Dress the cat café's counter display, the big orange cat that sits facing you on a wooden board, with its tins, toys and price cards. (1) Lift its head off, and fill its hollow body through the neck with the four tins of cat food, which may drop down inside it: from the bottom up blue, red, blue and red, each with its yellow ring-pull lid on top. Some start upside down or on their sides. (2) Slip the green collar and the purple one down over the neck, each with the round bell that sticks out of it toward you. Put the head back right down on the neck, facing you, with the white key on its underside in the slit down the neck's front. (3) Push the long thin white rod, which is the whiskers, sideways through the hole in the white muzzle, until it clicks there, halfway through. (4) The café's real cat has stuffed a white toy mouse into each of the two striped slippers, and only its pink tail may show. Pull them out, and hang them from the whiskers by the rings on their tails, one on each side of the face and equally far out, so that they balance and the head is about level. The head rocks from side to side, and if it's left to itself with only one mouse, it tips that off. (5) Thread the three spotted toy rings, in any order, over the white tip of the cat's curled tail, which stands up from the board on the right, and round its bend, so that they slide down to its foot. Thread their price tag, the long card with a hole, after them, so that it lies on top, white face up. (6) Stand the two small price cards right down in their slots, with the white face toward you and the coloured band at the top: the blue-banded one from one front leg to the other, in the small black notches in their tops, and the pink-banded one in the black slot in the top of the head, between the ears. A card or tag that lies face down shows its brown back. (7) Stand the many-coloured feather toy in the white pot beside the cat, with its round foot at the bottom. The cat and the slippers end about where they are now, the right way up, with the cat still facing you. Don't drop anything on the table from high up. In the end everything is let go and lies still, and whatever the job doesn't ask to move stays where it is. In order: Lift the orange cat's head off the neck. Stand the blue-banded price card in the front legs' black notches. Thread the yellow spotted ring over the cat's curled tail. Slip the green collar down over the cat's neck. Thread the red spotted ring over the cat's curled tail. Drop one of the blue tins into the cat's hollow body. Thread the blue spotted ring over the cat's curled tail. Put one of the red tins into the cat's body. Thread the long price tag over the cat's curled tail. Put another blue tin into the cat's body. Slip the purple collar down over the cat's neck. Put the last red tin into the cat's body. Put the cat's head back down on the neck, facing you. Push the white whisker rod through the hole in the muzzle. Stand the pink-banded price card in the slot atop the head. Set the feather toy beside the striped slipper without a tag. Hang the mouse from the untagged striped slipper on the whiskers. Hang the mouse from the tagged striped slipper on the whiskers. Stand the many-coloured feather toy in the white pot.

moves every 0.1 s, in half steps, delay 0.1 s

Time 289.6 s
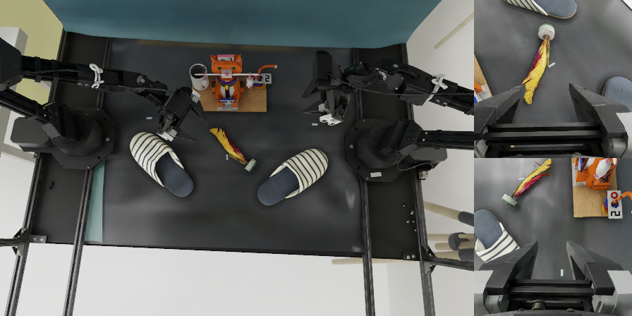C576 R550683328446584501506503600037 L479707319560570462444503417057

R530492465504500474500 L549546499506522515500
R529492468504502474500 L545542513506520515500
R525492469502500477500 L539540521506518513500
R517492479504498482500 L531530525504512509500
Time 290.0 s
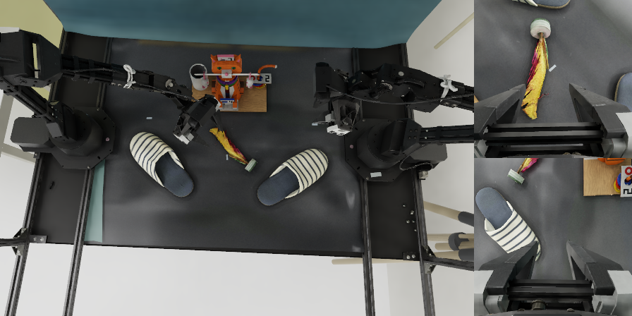C576 R555682322458591501507502600037 L486714319549576457434500425057

R514494484502500485500 L521520517503504505500
R512494482503502487500 L515514509
R510496483501502487500 L511510501
R507496486501500489500 L510506499
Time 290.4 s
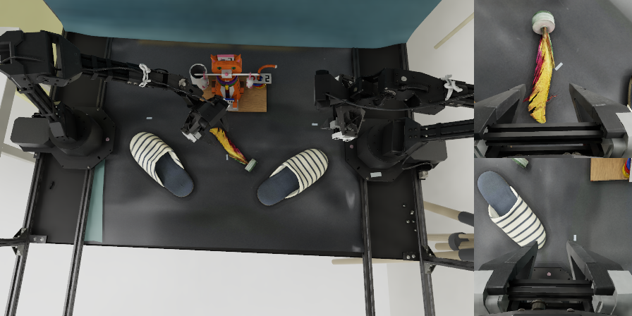C576 R559680318467594501507501600037 L489718320546578457432499426057

R504498491502500491500 L510504497
R504500491502500491500 L511504495
R502500491502502491500 L509504496
R504498491502500491500 L509502496
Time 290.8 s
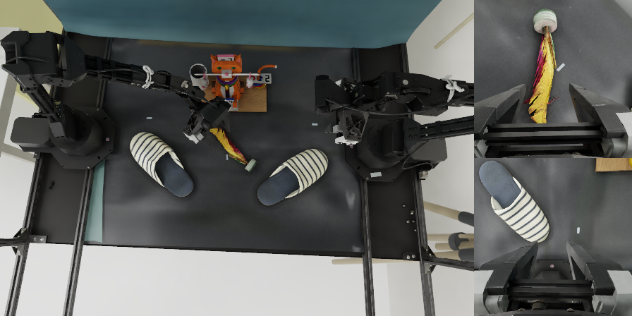C576 R561680316472596501507501600037 L489720320546578457432499426057

R498500494 L508500498
R494500500 L506496500
R492502502 L504494501
R493502504 L504494501
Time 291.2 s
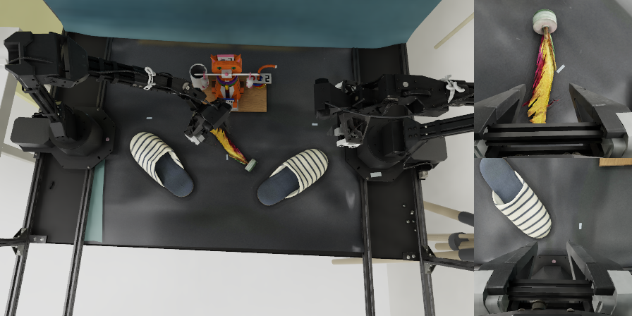C576 R561680315474597501506500600037 L490721319546578457433499426057

R491502504 L502494501
R491502504 L502496499
R492500502 L502494501
R496500501 L502496499
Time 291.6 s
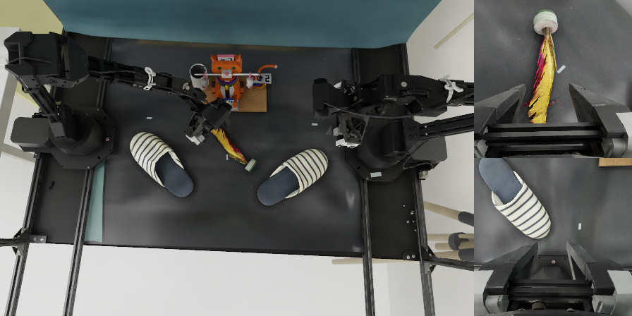C576 R561680315474597502507500600037 L490721319546578457433499426057

L502494501
L500496500
L500496500
hold
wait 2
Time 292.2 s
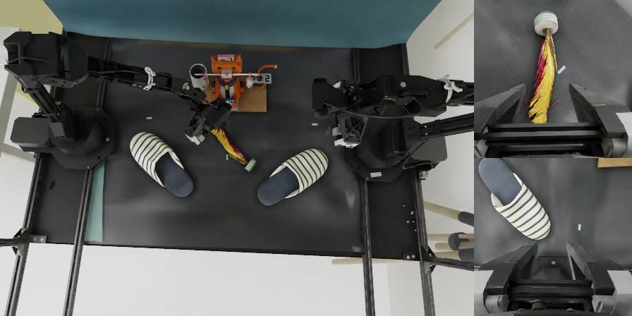C576 R560680315474597502507500600037 L490720319547578457433500426057

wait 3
L512520491
L522534482500498500500
L527546476
L518538481
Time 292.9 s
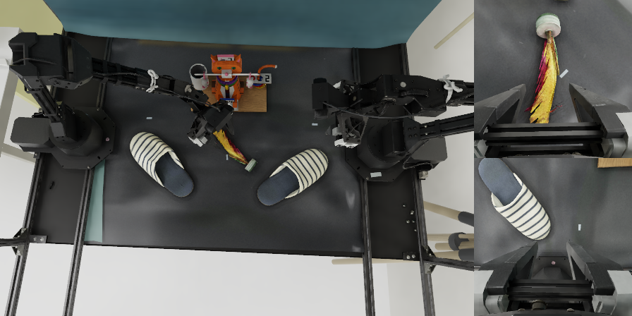C576 R560680315474597502507500600037 L494724317548577458433501425057

L515532488
L513530488
L513530488
L511526489
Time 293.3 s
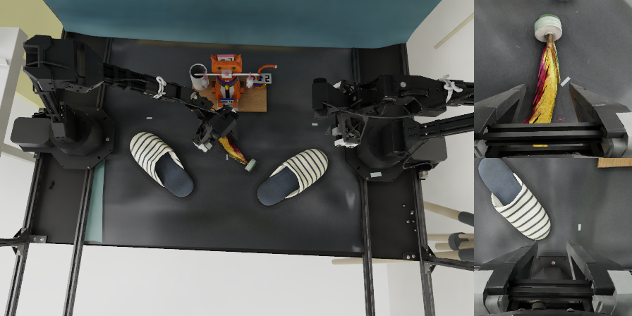C576 R560680315474597502507500600037 L496727315548577458434501425057

L510524489
L508522492
L508522492
L508522490
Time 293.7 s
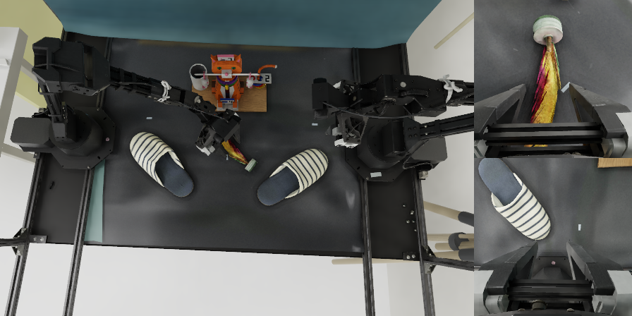C576 R560680315474597502507500600037 L498730314548577458434501425057

L504518493
L501514496
L499512498
L499510496
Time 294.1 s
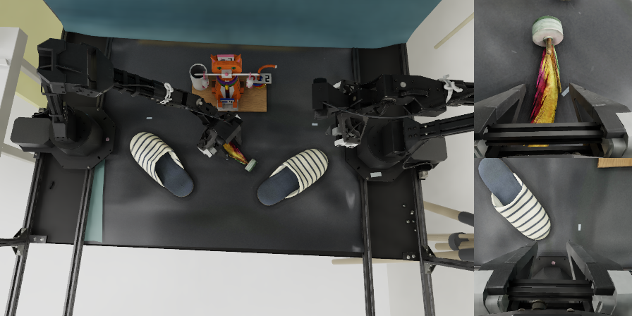C576 R560680315474597502507500600037 L498731313548577458434501425057

L499508498
L499508498
L498508499
L498504499
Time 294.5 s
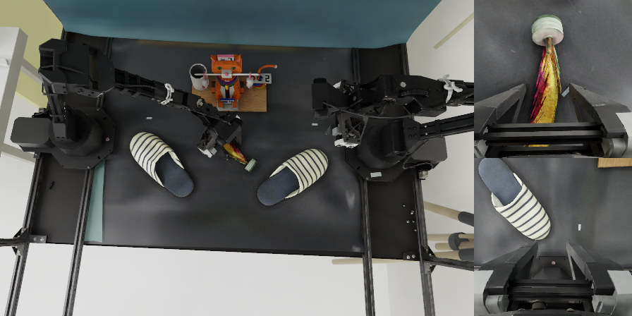C576 R560680315474597502507500600037 L498732313547577458434500425057

hold
hold
hold
L500502500498498501460
L500500500500500500460
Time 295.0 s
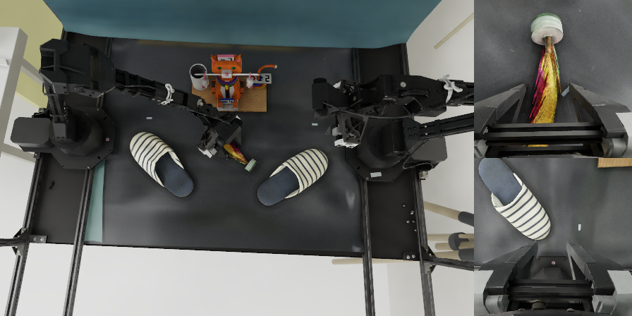C576 R560680315474597502507500600037 L498732313547577458434500425034

L500500500500500500460
L501500502500500500476
L501500502500498500477
L501500502500498500478
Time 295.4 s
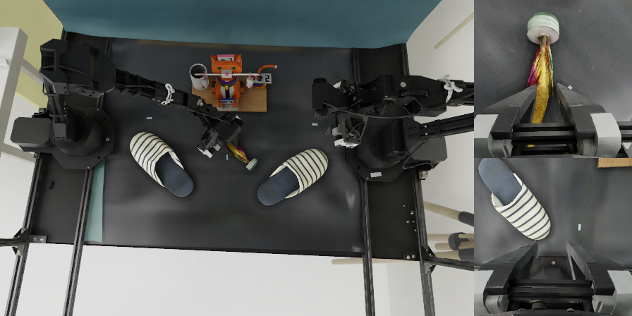C576 R560680315474597502507500600037 L498732313547578458434500425023

L500500500500500500478
L498486501
L499472498
L502472499
L502476499
L504482501
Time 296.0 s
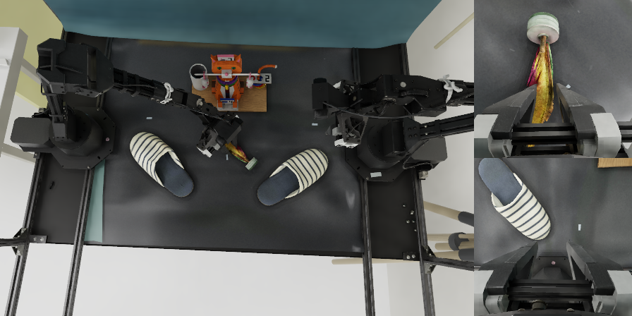C576 R560680315474597502507500600037 L498730313546578458434499425023

L504484501
L504486501
L504484501
L504486499
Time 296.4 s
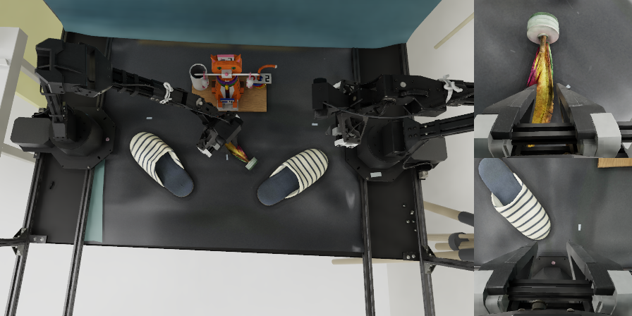C576 R560680315474597502507500600037 L498729313547578458434500425023

L502492499
hold
hold
hold
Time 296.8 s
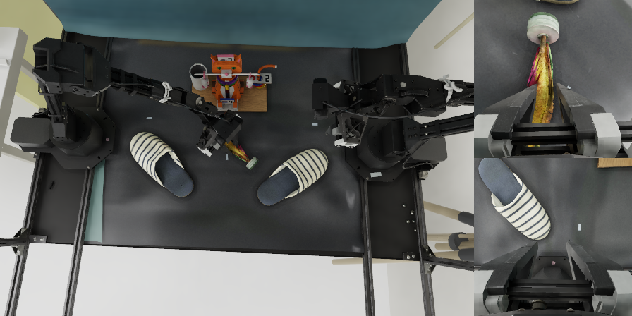C576 R560680315474597502507500600037 L498728313548577458435499424023

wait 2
L482488496489488507490
L463476493481478513490
L446468490474472519490
L440470491473470522490
L439468497473470522490
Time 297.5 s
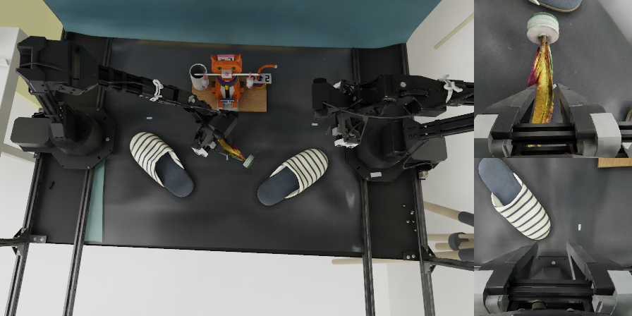C576 R560680315474597502507500600037 L492722311547575454447483417023

L436472502473470522490
L438472508473468522490
L439472510473468522490
L439470512473468522490
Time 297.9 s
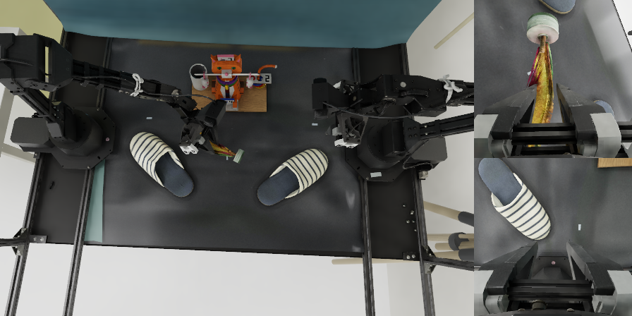C576 R560680315474597502507500600037 L481713311548572450469460413023

L440472514473470524490
L441474518473470524490
L441474520473470524490
L442474524473470524490
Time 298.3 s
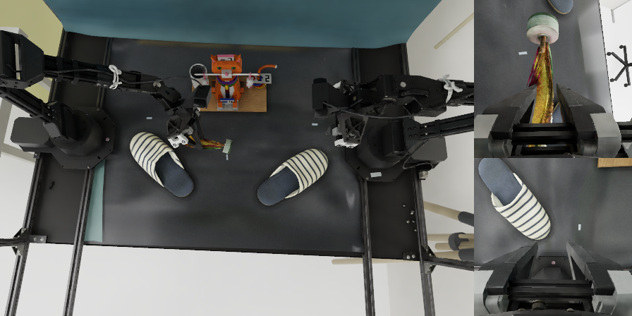C576 R560680315474597502507500600037 L473706313549569447489445417023

L445474525473470522490
L448476528473470522490
L450476530473470524490
L450476532471470524490
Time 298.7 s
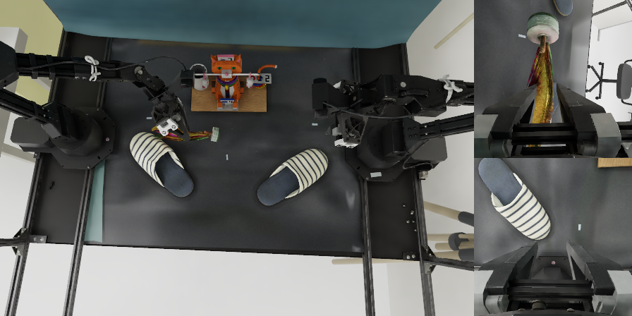C576 R560680315474597502507500600037 L465698317551566445511431428023

L451476534471470524490
L456476538471470524490
L457478540471470524490
L462478543471470524490
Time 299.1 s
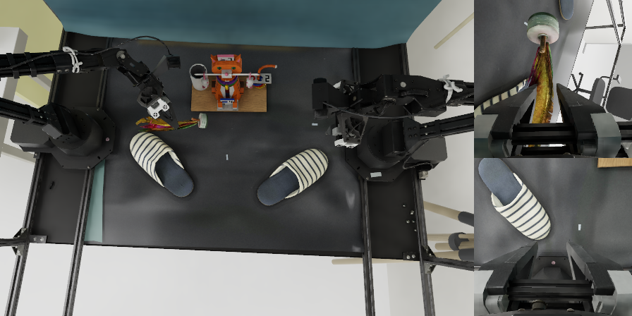C576 R560680315474597502507500600037 L457690324554562443535422448023

L465476547471470522490
L470476551471470522490
L475472554473470522490
L482472558473470522490
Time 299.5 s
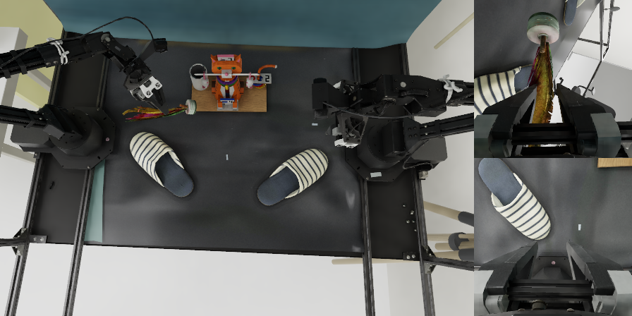C576 R560680315474597502507500600037 L452685331556560443552421467023

L487474559470470520490
L492476564470470520490
L495480568470468520490
L502484570470468520490
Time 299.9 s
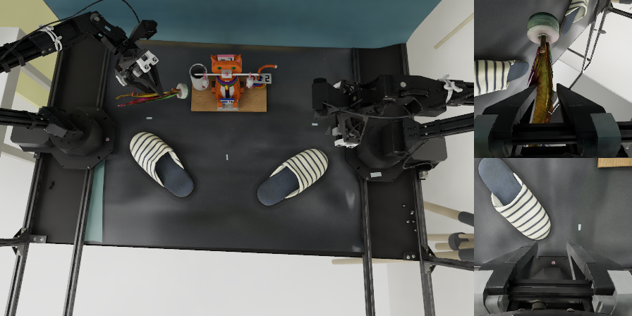C576 R560680315474597502507500600037 L450679341560558444565424492023

L508488570470468520490
L517492572470470520490
L523496570470470520490
L531502568468468521490
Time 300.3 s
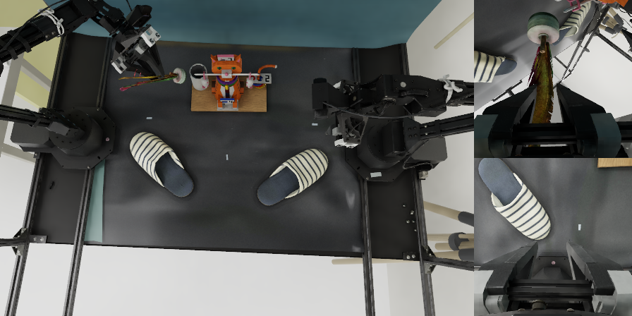C576 R560680315474597502507500600037 L453676353563556447574436521023

L536504567470468520490
L543512561470468520490
L548516558470468518490
L555522550470468518490
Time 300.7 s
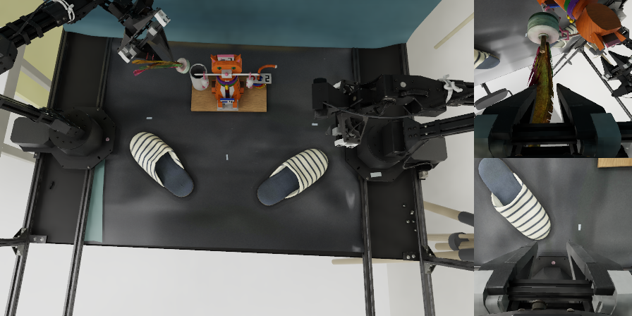C576 R560680315474597502507500600037 L459676363567555450574451546023

L559526542470470518490
L542522526480482511490
L539522521484484510490
L539524521482482511490
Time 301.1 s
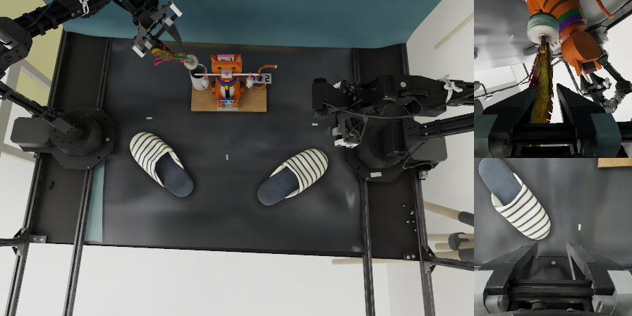C576 R560680315474597502507500600037 L466678367569555452571462559023

L539526521480482511490
L528520513486488508490
L517524508493494504490
L508528508
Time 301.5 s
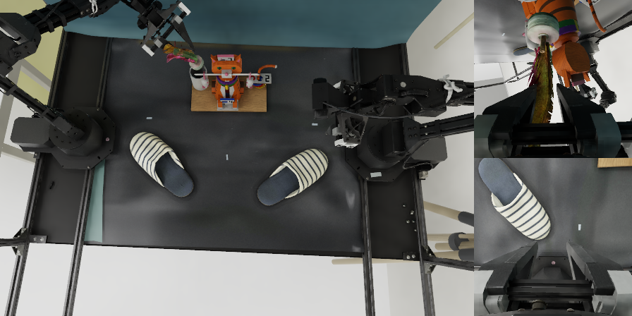C576 R560680315474597502507500600037 L470680369570554454567470568023

L504530507
L501534504
L501536502
L499536502
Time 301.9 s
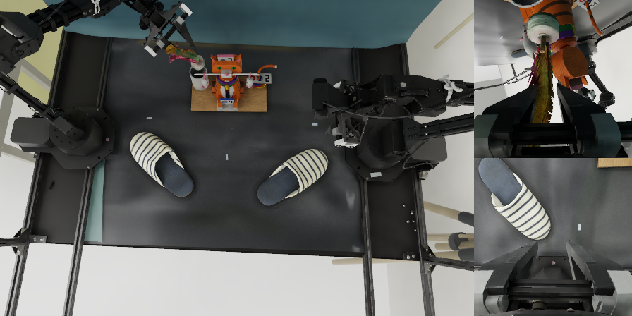C576 R560680315474597502507500600037 L471682370571554455567469567023

L499534502
L498530501495500503490
L498524501
L499520502
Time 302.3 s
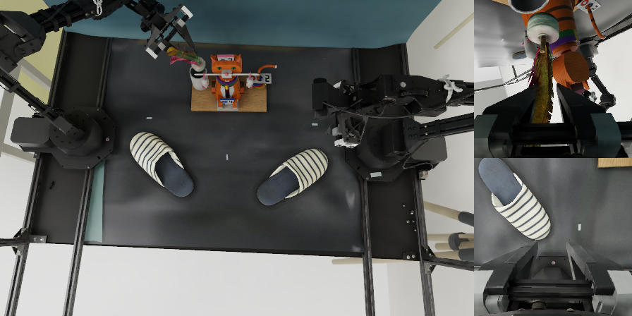C576 R560680315474597502507500600037 L471684370570554454567470567023

L498522501
L499520502
L498516501
L499506502
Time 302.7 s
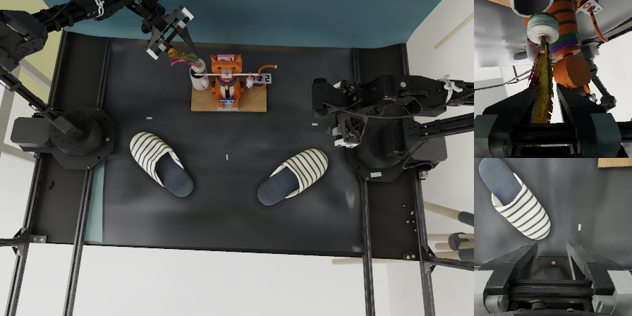C576 R560680315474597502507500600037 L471686370570555453568471568023

hold
hold
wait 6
L498512501
L495526503
